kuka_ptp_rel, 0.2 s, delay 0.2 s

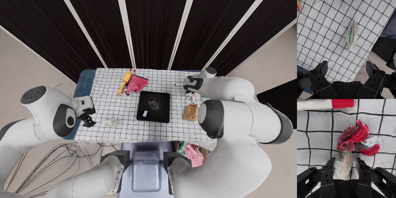R joints -5 37 -9 -109 10 146 -67, 606 -403 29, 0 0 -100, 3 -100 0, 40. L joints 22 -40 -7 -161 -6 121 37, 309 331 263, 0 0 -100, -89 -46 0, 75. Camera 194 -15 852, 38 1 -92, 3 -100 0

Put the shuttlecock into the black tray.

R: GRIP(40.0)
L: GRIP(75.1)
